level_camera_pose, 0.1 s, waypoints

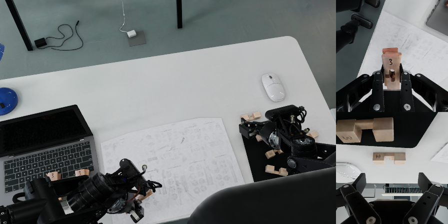R 283 908 433, -19 67 72, -97 0 -25, 88. L -94 879 165, 21 97 15, -61 1 79, 30. Camera 964, 0 90 44, 100 0 0
R571727358481567572403500475088 L476720291521597515439501579030

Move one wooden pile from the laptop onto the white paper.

L487721292523596513449500586015
